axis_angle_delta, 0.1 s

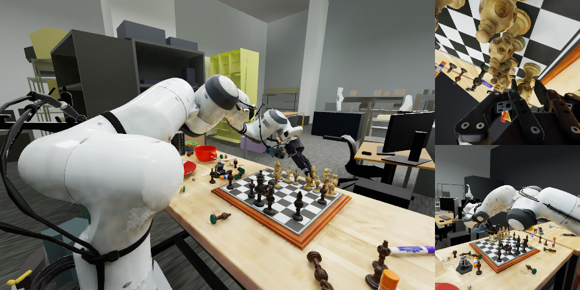R 693 -53 63, -28 -71 -65, 92 -1 -39, 33. Camera -39 -310 370, 64 73 -25, 75 -66 0

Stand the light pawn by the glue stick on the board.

position: -0.2 0.1 0.1; rotation: 0.02 0.52 -0.85 0.2; gripper: 3.3
